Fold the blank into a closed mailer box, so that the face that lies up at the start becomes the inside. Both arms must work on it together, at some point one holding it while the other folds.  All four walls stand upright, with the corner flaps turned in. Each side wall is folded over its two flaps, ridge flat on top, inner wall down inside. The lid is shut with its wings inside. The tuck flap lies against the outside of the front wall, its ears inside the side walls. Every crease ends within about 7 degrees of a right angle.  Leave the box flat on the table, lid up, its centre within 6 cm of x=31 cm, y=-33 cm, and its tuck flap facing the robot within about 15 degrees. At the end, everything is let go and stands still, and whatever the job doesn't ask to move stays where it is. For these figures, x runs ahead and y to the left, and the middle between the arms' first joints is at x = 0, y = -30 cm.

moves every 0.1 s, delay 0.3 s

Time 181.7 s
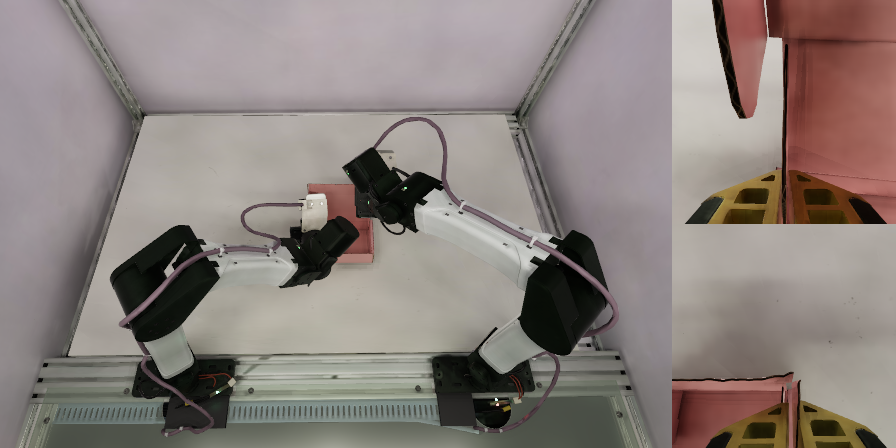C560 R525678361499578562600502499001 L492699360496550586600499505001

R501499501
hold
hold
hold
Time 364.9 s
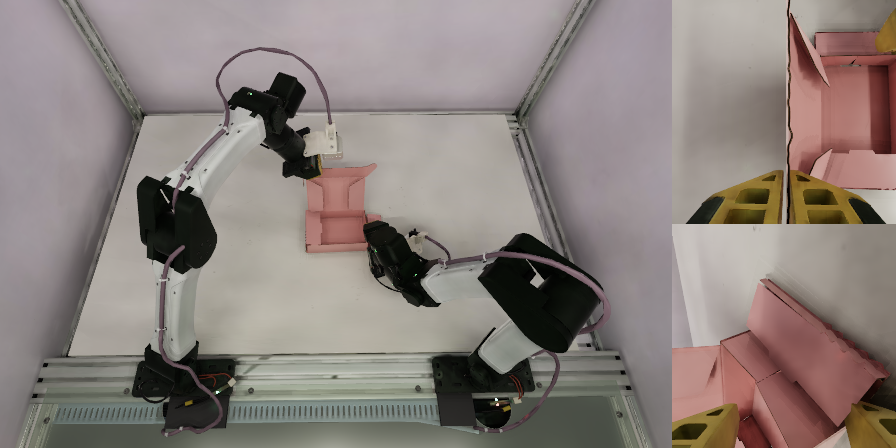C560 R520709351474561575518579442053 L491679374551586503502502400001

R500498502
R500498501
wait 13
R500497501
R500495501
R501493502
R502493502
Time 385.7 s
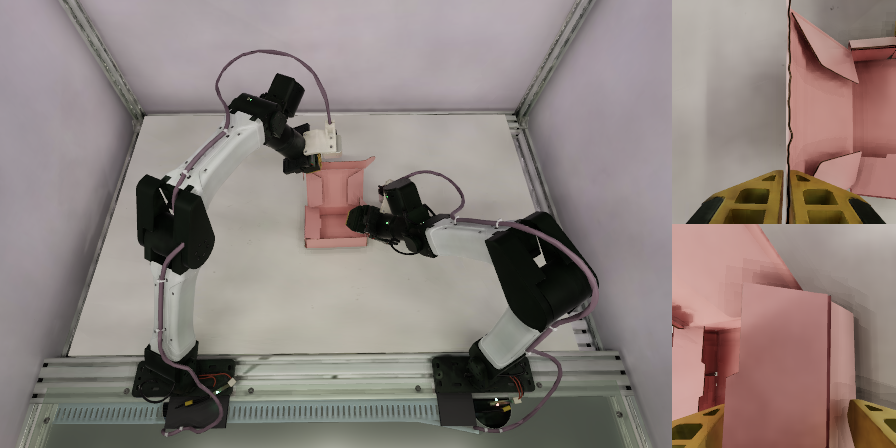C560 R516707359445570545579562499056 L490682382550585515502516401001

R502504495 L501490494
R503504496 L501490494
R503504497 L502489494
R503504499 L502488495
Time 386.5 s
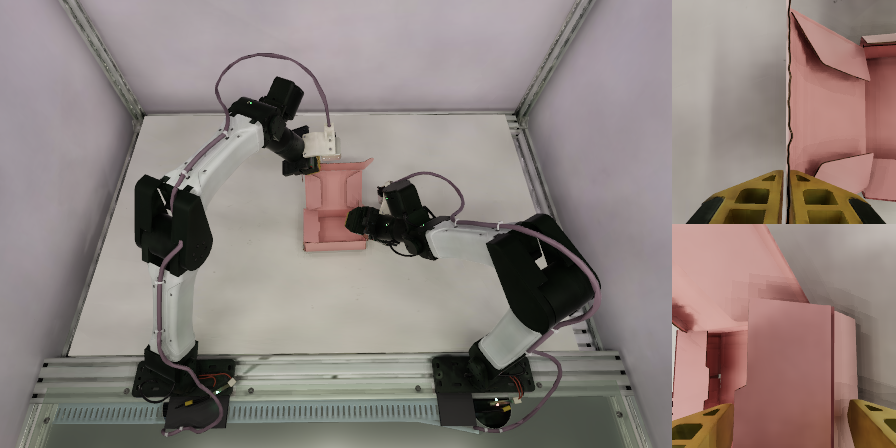C560 R515706358444569545578562501056 L489683381549586515502517401001

R505506498498501498500 L502494503
R505506498498501498500 L502495504
R505505498498501498500 L502495504
R504505498498501498500 L502495504
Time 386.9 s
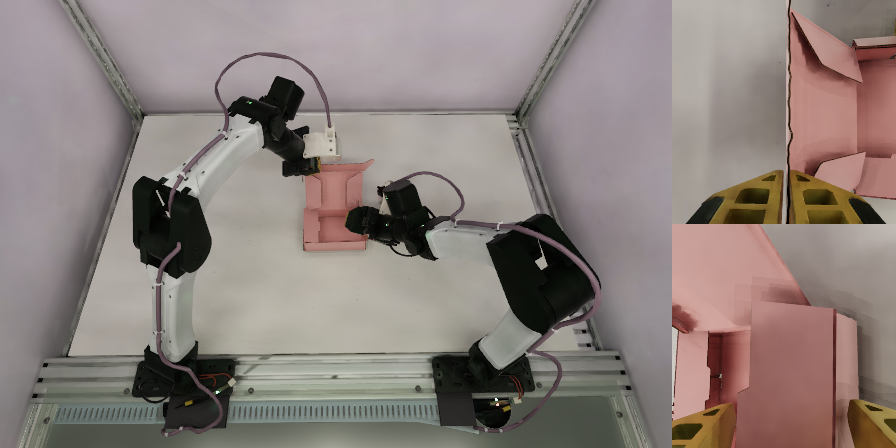C560 R515706358444569546578563501056 L490682380549586515501516401001

R504505498 L502495504
R504505498 L502495504
R504505498 L501495504
R504504498 L501496504
R503504498 L501496504
R502504498 L501496504
R502504497 L500496504
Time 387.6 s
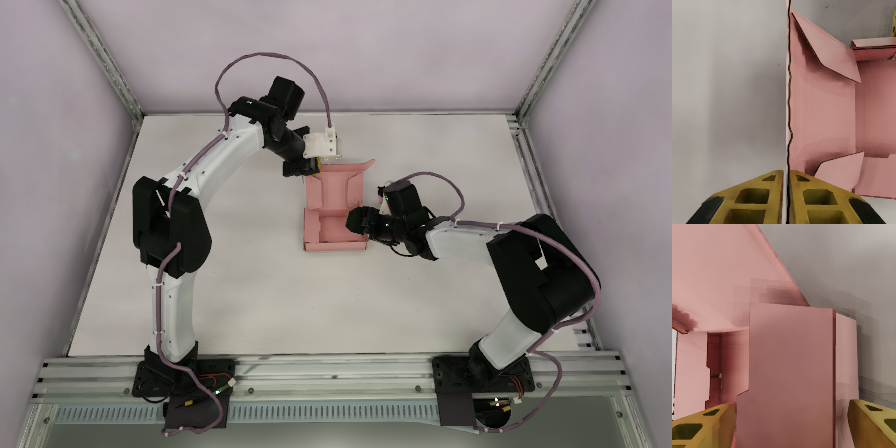C560 R515706358445569546578562501056 L490682379550586514501516401001

R502504497 L500496504
R502504498 L500496504
R501503498 L500496504
R501503498 L500496504
R501503498 L500497504
R501502499 L500497504
L500498503
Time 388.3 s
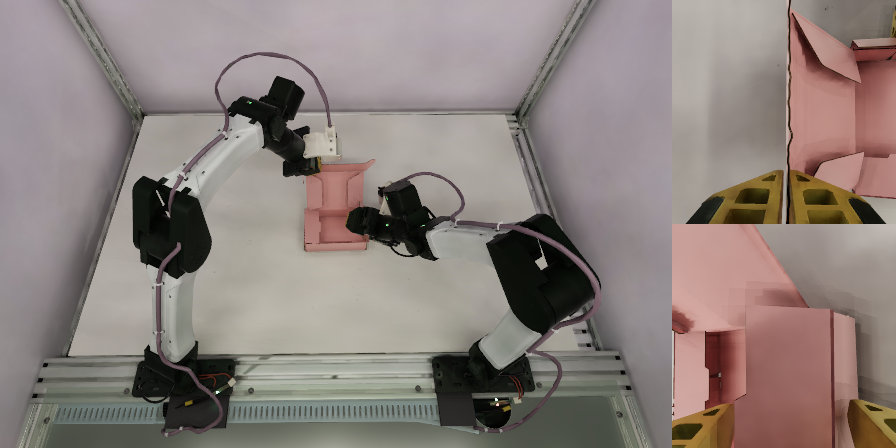C560 R515707358445570545579562500056 L490681379550585514501516401001

L499498503
L499499502
L499499502
L499499502
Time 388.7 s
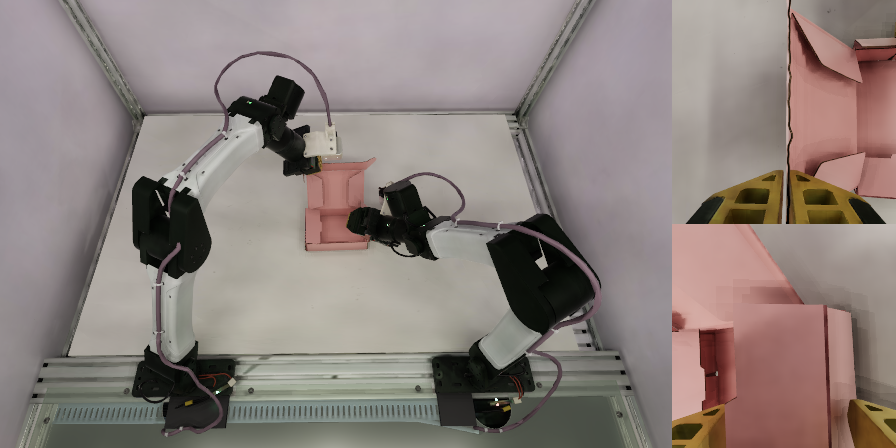C560 R516707358446571545579561499056 L491681380551585515501517401001

R498494500500500500512
R497488500500501500512
R498481501500501499508 L498500500
R498473504 L497503497498501502500
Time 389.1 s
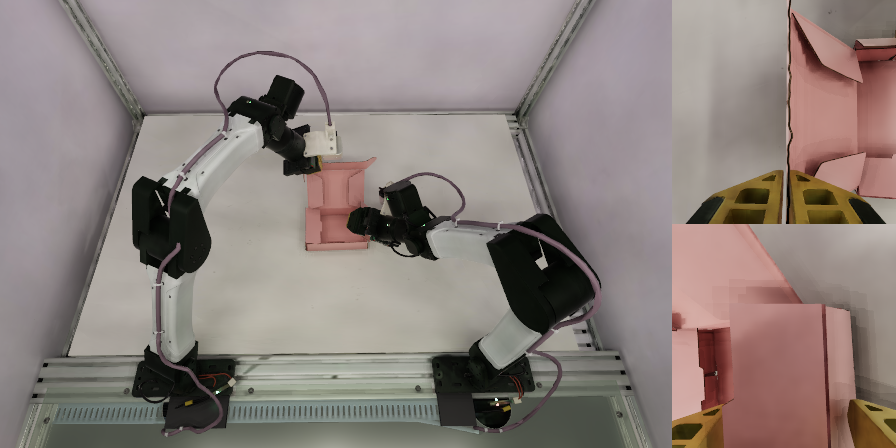C560 R516707357446571545579561499061 L491681380551584516502518402001

R495468507503501498500 L496504496497501502500
R494467509504501496500 L496504495497501503500
R490475508504501493500 L496508494496501503500
R486479508506502492500 L496509494496501503500
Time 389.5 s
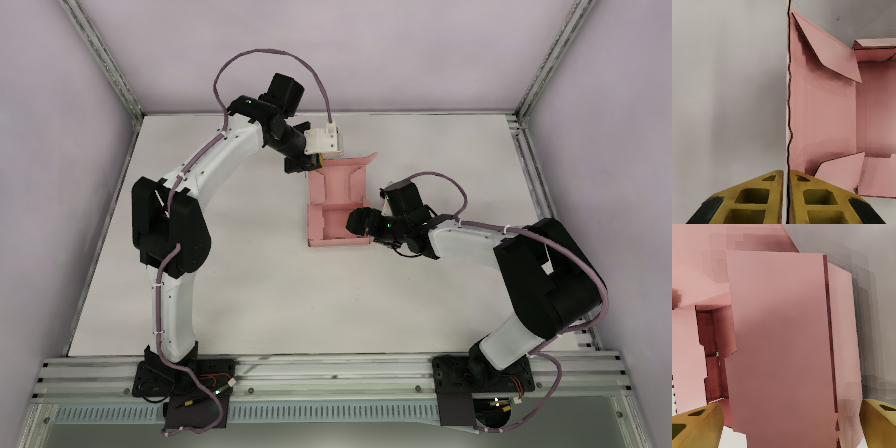C560 R517705356447573543580560497069 L492679382552583518502520402001

R484487509507502490500 L496509496497500502500
R484492510508503489500 L498507499
R485498513508503487495 L500506501
R485504514508503486495 L501505501
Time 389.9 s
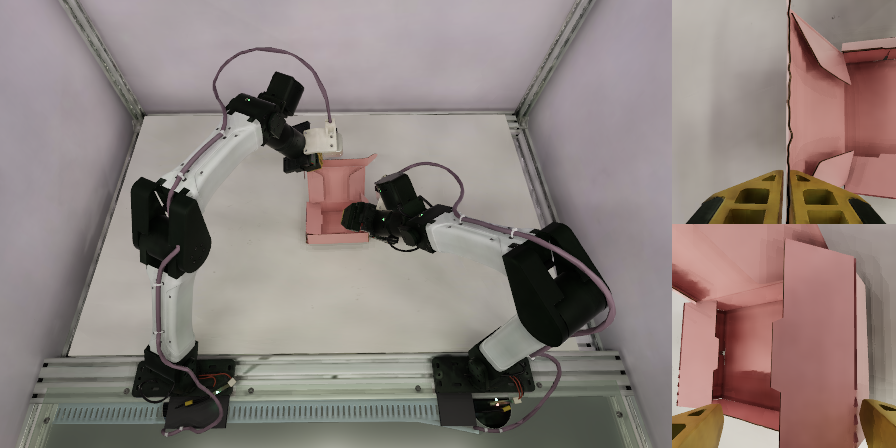C560 R515701355452577543584554498069 L491679380551584516501518402001

R485508514508502485495 L502504502
R485507512508502486495 L503504502
R486502512507501491495 L503503502
R485500512508500493495 L503503502
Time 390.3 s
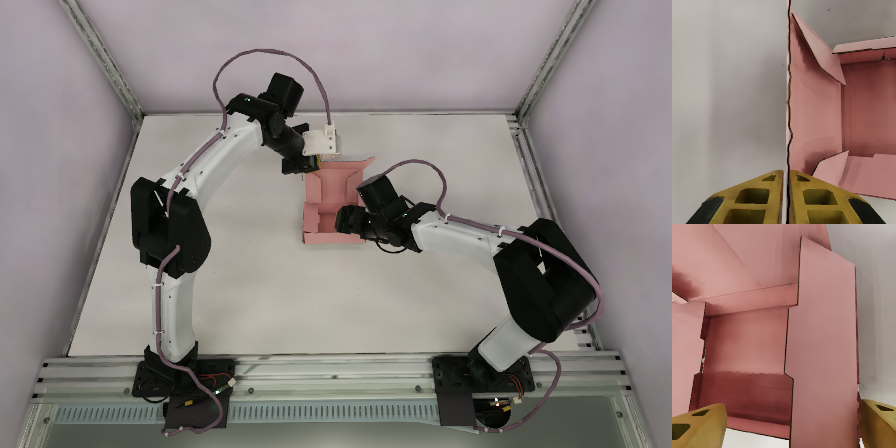C560 R513703356467582547592538498065 L490680380549586516501518402001

R485499512508500494495 L503503501
R483500512507499493495 L503503501
R483498511507499495495 L503503501
R483498511507498494495 L503503501
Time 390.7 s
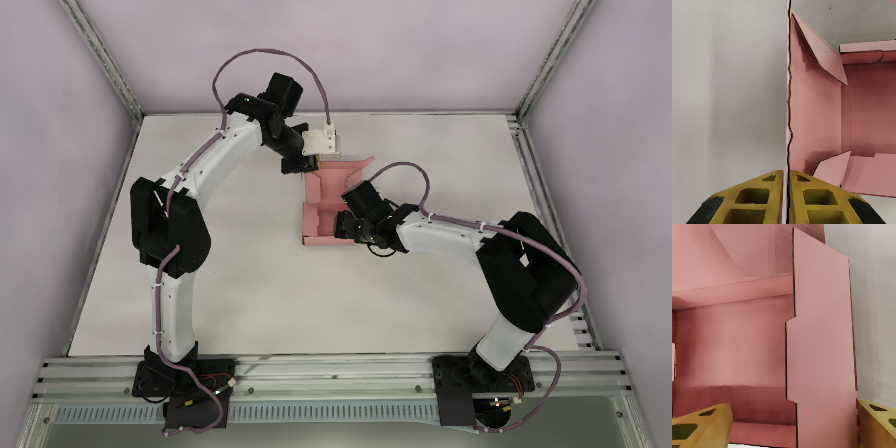C560 R514706356478584549596527497058 L489680380549586516501518402001

R483499510507498493495 L503503500
R482500510507497493495 L503503500
R481499510506497496495 L503502499
R481497509505497500495 L503502499
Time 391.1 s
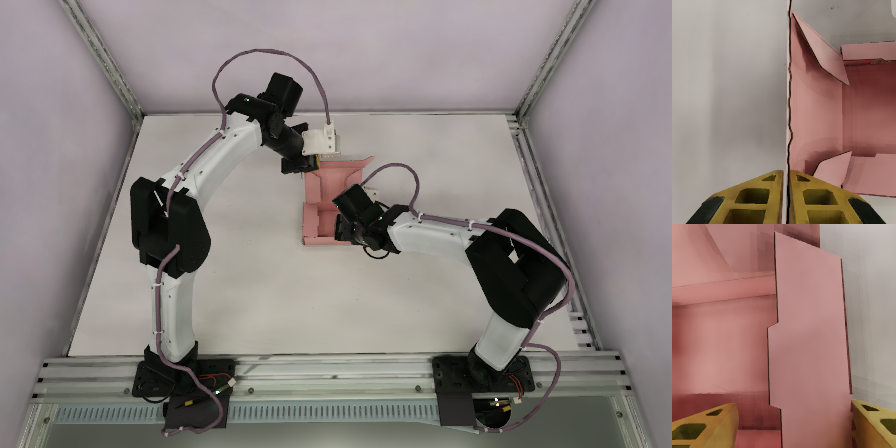C560 R515708356488585551599517496052 L489680381550585516501518402001

R480496509505497502495 L503501498
R479495509504497503495 L503502498
R478495508504497504500 L503502498
R478495508504497504500 L503501499
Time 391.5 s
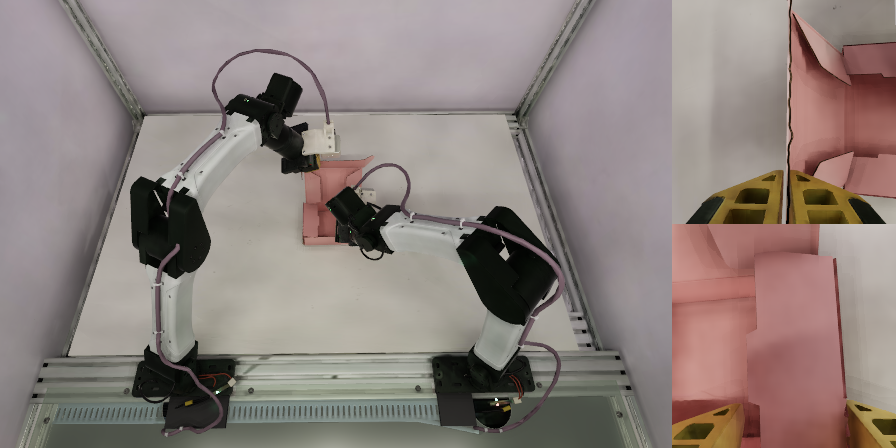C560 R515709357493585553599510497046 L489680381550585517502518402001

R478494508504497505500 L503501498
R478494508504497506500 L503501498
R478494508504497506500 L503501498
R478494508504497506500 L503501498
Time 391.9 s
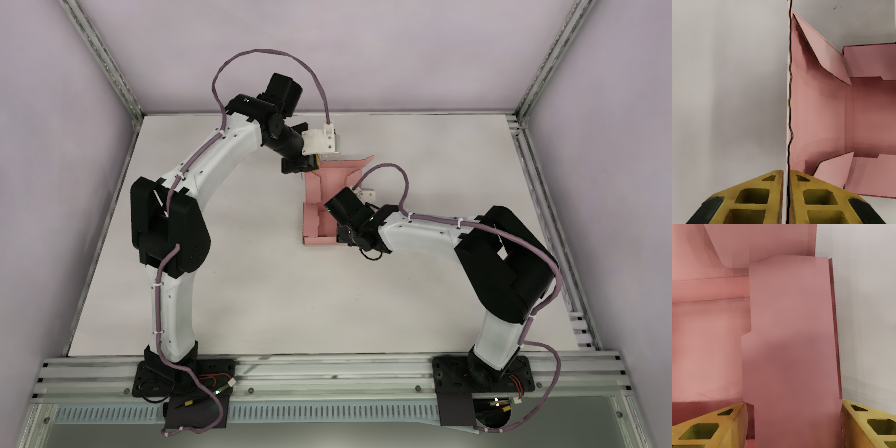C560 R516709357495585553600508496044 L489680381550585517502518402001

R478494508504497506500 L502502501
R478494508504497506500 L502503503
R478494508504497506500 L502504505
R478494508504497506500 L502504507
R478494508504497506500 L502504507
R478494508504497507500 L502504507
R478494508504497507500 L502503506
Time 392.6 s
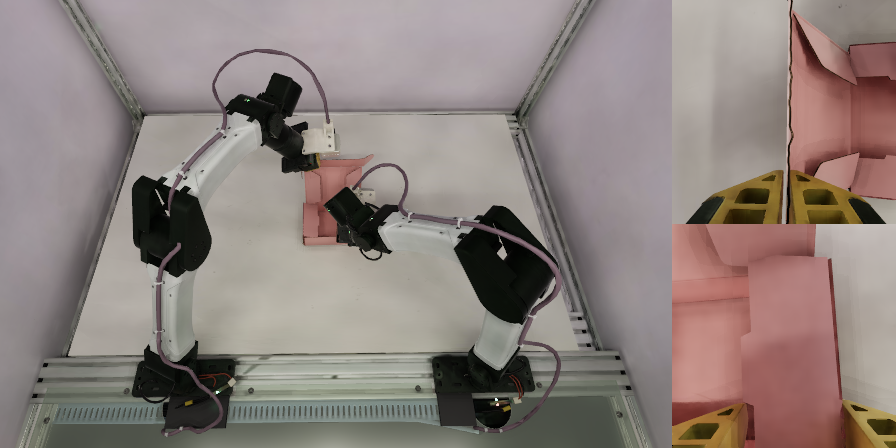C560 R516709357495585553600508496044 L489681383550585518503519402001

R477494508504497507500 L502503506
R478494508504497507500 L502502505
R479494507504497507500 L502501503
R479494508504497507500 L502498501
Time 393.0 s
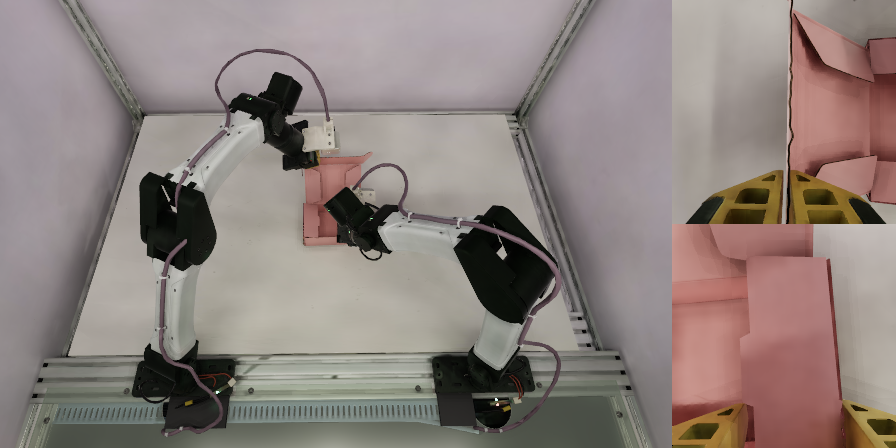C560 R516709357496585553600507496044 L489684386549585518503519402001

R480494507504497507500 L501497500
R481494507504497507500 L501497500
R481494507504497507500 L501497500
R482494507504497507500 L501497501
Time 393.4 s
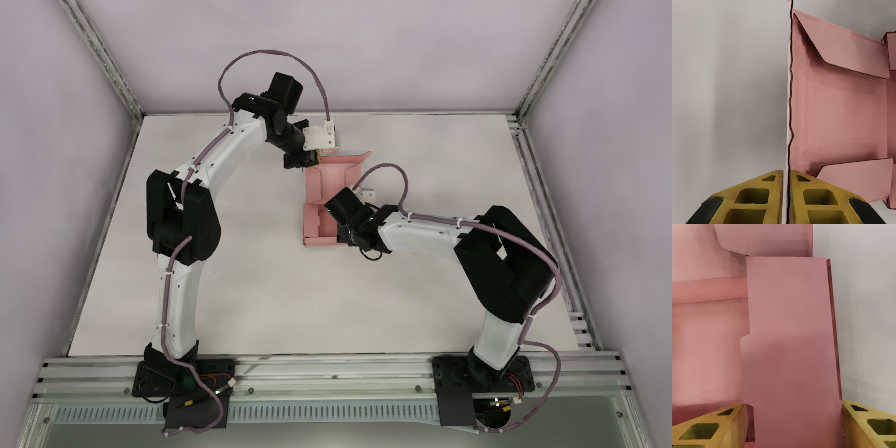C560 R516709357496585553600507496044 L489686389549585518503519402001

R482494507504497507500 L501496499
R482494507504497507500 L501494498
R482494507504497507500 L501492496
R482494507504497507500 L501492496
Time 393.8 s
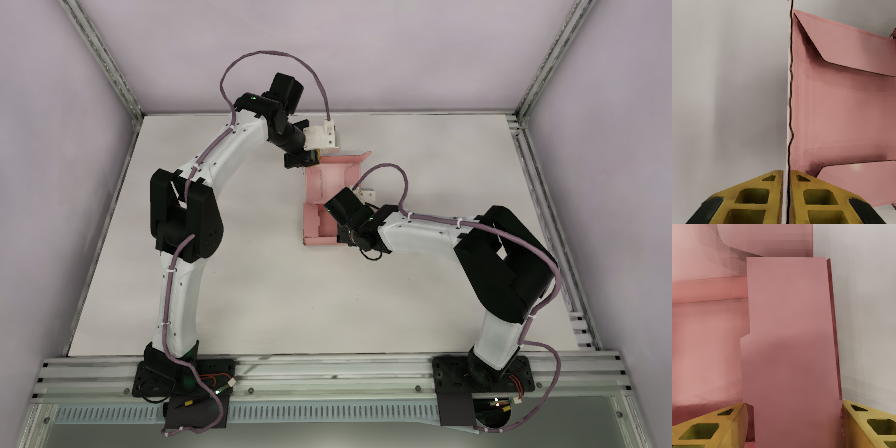C560 R516709357496585553600507497044 L489688391549585517503518402001

R482494507504497507500 L501492496
R482494507504497507500 L501492496
R482494507504497507500 L501492496
R482494507504497507500 L501492496
R482494507504497507500 L501492496
R482494507504497507500 L501492496
R489496504504497509509 L501492496
R495497502504497511509 L501492496
R498496503502497515515 L500492496
R500491505500497518510 L499493498
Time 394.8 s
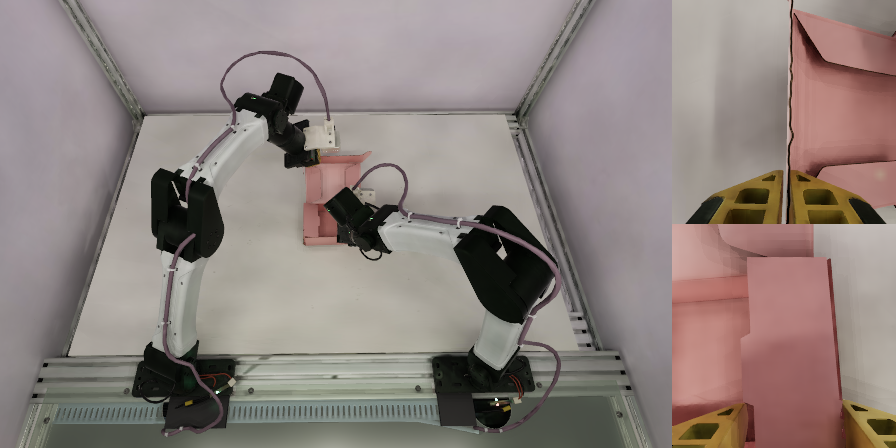C560 R516709357496585553600507497047 L489688391549585517503518402001

R497486508500497521512 L496495500502501502500
R496485509500498522507 L494497501502501503500
R495485508500498523500 L493501501502500504500
R495485508500498523500 L492501501502500504500
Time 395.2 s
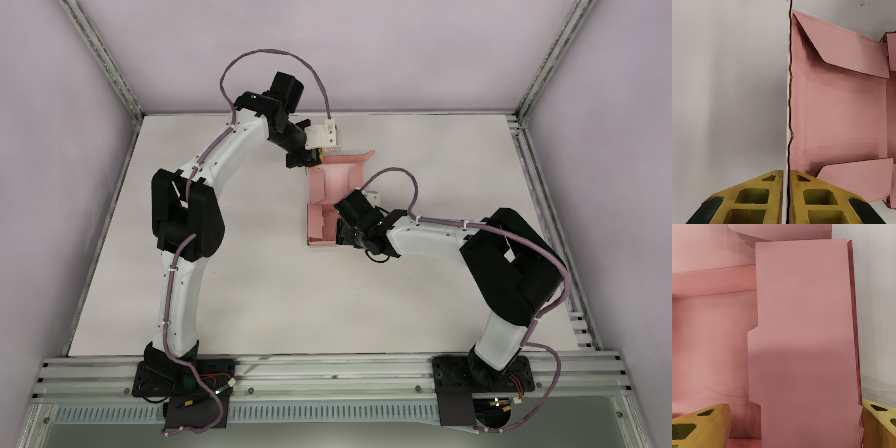C560 R517710357484584551598519498064 L492686390553583515502516401001

R496484508500498524500 L493501501502500504500
R496484508500498525500 L493501501502500504500
R496483507500498525500 L493501501501500504500
R495483507499497525500 L493501501501500504500
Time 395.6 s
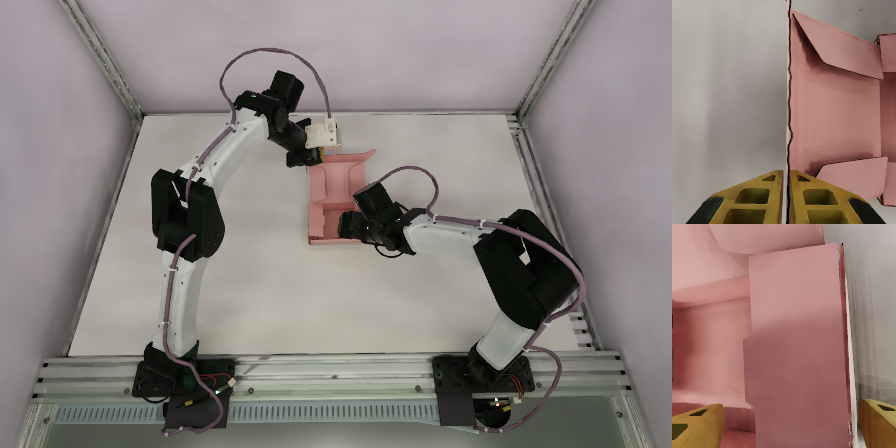C560 R516709358468582548593537498067 L492686389553583515502516401001

R493484505500498519500 L494500501501500503500
R491485504502499513500 L496500501
R493491502503499508495 L497499501
R499495503502501506495 L497499501
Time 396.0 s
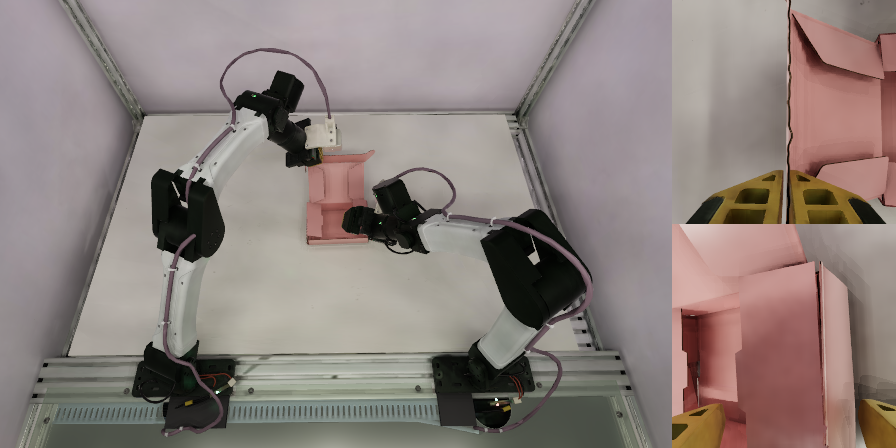C560 R516708359451576544583555497067 L491686389551584515501517401001

R502498503502501505495 L498498500
R504499503502501504495 L500498500
R503499503503501503495 L501498500
R503498503502501503495 L501498500
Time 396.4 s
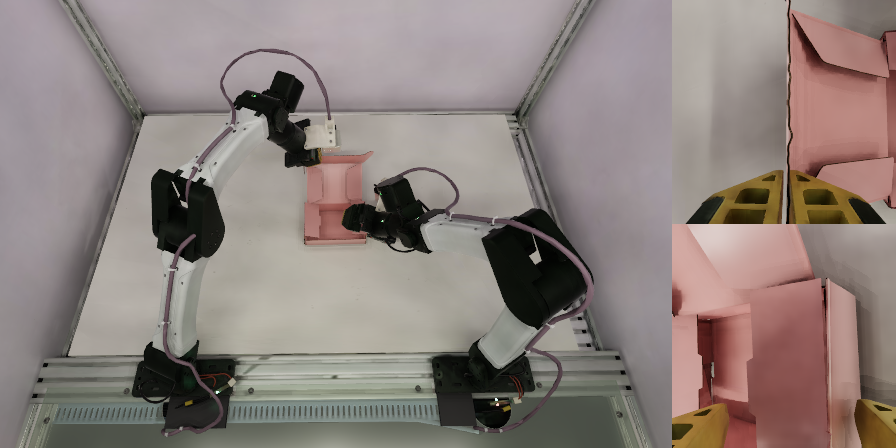C560 R514707359448574543581558498063 L490686390550585515501517402001

R502497503502501503495 L501498500
R502497503502501503495 L501498500
R502497504502501503495 L502498500
R501496504502501503495 L502498500
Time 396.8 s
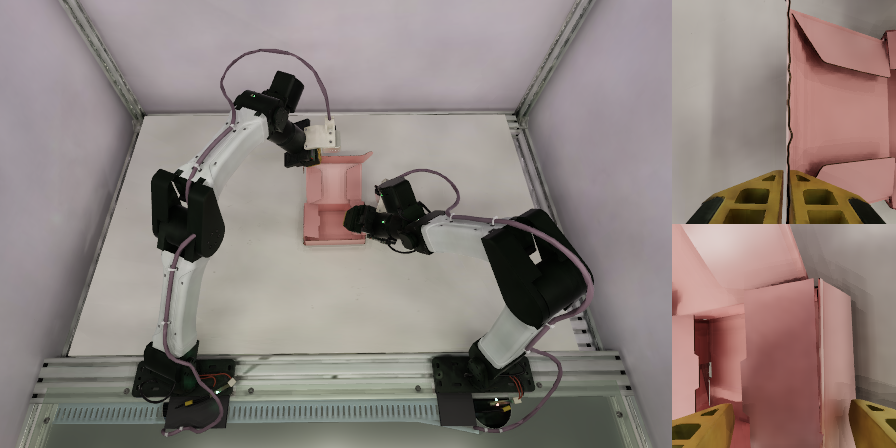C560 R515708359447573543581559498056 L490686390550586515501517401001

R501496504502500503500 L502498500
R500496503502500502500 L501498500
R499496503 L501498500
R499496503 L502498500
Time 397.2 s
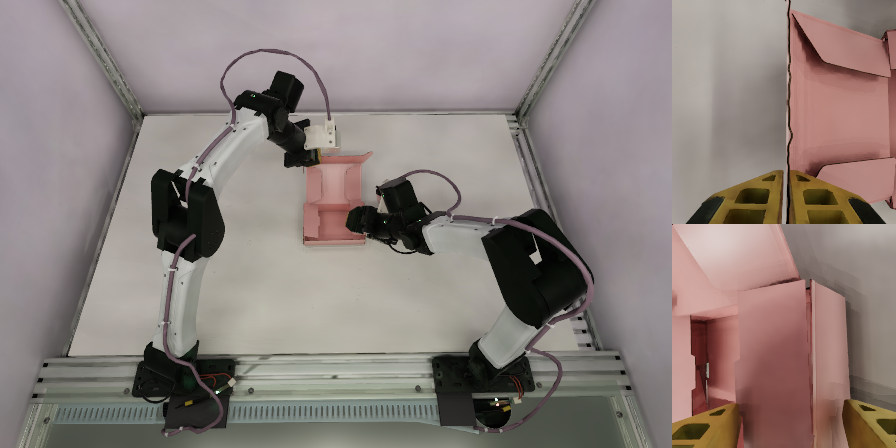C560 R515708359447573543580560498050 L490687390550586515501517402001

R499496503 L502498500
R499497502 L502498500
R499497502 L501498500
R499497502 L501498500
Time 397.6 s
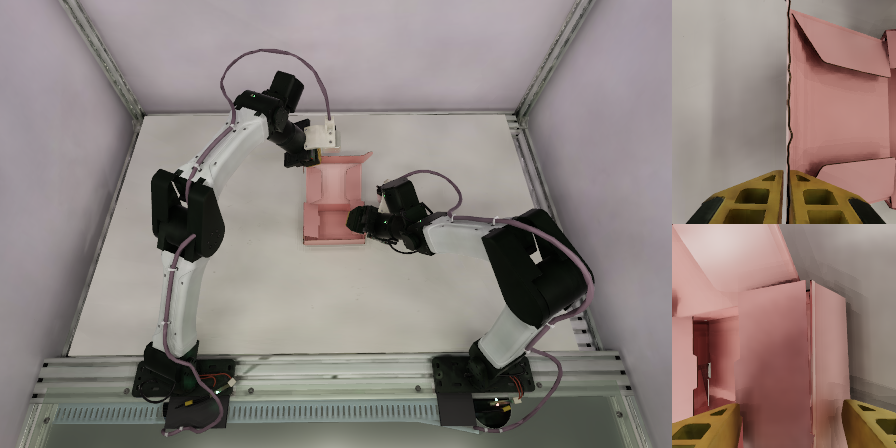C560 R515708359446572544580561498050 L490687390550586515501517402001

R499497502 L501498500
R500498501 L502498500
R500498501 L502498500
R500498501 L501498500
R500498501 L501498500
R500498501 L501499500
R500498501 L502498500
R499498501
R499498501
R499498501
R499498501
R500497501501500504500 L500500502
R500497501501500508500 L500500504
R500496500500500512500 L501501505
R498497498499499514500 L500504505
